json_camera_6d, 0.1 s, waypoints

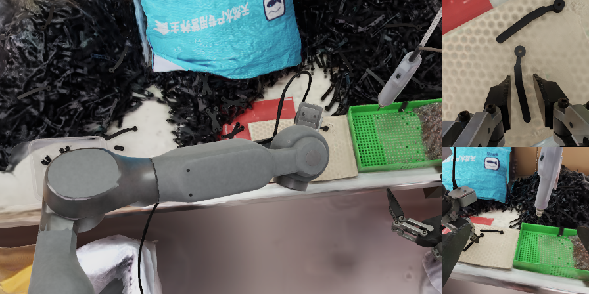R 339 61 964, -26 -75 61, 96 -25 10, 100. L 170 9 1199, 13 2 99, 95 29 -13, 21. Camera 1143, 0 -39 -92
{"right": {"position": [0.339, 0.061, 0.964], "rotation": [-0.079, -0.608, -0.790, 0.963, -0.252, 0.097], "gripper": 0.100}, "left": {"position": [0.170, 0.009, 1.199], "rotation": [0.292, -0.956, -0.018, 0.948, 0.292, -0.125], "gripper": 0.021}}

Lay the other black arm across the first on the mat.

{"right": {"position": [0.339, 0.061, 0.964], "rotation": [-0.079, -0.608, -0.790, 0.963, -0.252, 0.097], "gripper": 0.100}, "left": {"position": [0.170, 0.011, 1.199], "rotation": [0.306, -0.952, -0.023, 0.943, 0.306, -0.132], "gripper": 0.025}}
